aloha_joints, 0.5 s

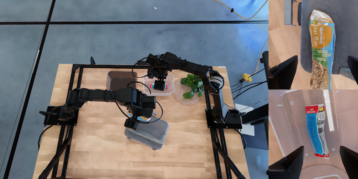R joints -31 121 105 -72 1 -19, 219 -108 107, 3 2 -100, 98 -21 3, 45. L joints -1 118 119 -81 3 16, -27 28 188, -7 -17 -98, -95 31 1, 65. Camera -253 37 1066, 39 2 -92, 2 -100 -1
[-0.023, 2.059, 2.078, -1.407, 0.061, 0.273, 0.82, -0.537, 2.104, 1.832, -1.264, 0.024, -0.340, 0.56]

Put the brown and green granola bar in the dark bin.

[-0.025, 2.049, 1.974, -1.321, 0.055, 0.268, 0.75, -0.537, 2.102, 1.928, -1.369, 0.024, -0.340, 0.55]
